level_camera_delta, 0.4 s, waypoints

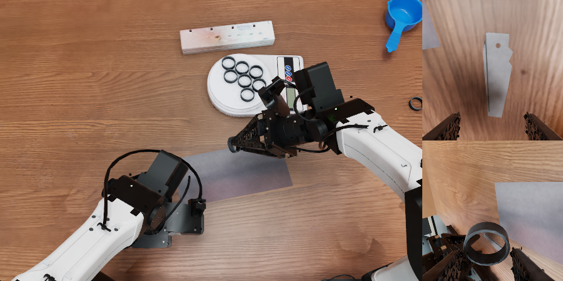R 44 786 269, -81 58 -4, 58 81 0, 30. L -121 856 122, 0 100 0, 2 0 -100, 45. Camera 901, -1 94 33, 100 1 0

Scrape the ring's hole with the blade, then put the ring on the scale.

R501500500500500500470 L499534499499500500501
